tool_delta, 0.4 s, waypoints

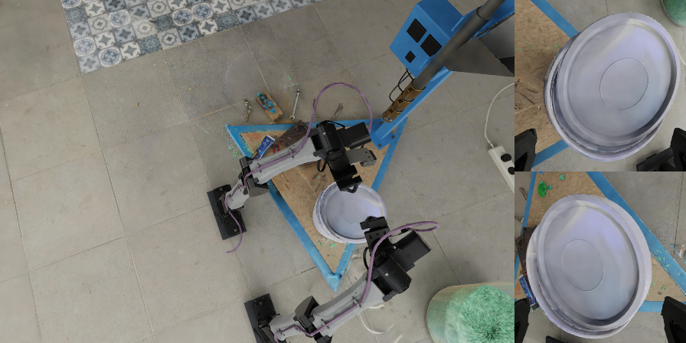R 351 930 74, 16 85 51, 37 42 -83, 89. L 281 931 242, 45 83 -32, 19 -44 -88, 90. Camera 1262, 0 96 27, 100 0 0

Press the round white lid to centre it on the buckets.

R488529505488491504501 L497470503513496495500
